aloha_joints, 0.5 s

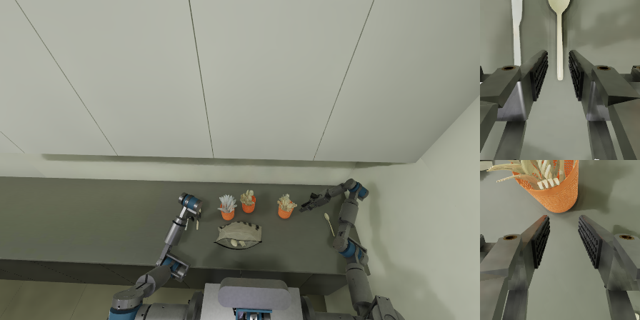R joints 160 -79 -56 -31 -1 104 -79, 622 -335 117, 9 47 -88, 85 -49 -17, 34. L joints -119 -93 112 -94 -4 114 -29, 540 341 71, 17 3 -98, 10 -100 -2, 24. Camera -41 18 1283, 67 4 -74, 5 -100 -1
[-2.081, -1.615, 1.962, -1.647, -0.065, 1.981, -0.502, 0.26, 2.799, -1.373, -0.971, -0.534, -0.010, 1.821, -1.384, 0.36]

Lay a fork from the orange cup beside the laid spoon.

[-2.081, -1.615, 1.962, -1.647, -0.065, 1.981, -0.502, 0.28, 2.836, -1.328, -0.896, -0.471, 0.094, 1.857, -1.555, 0.38]
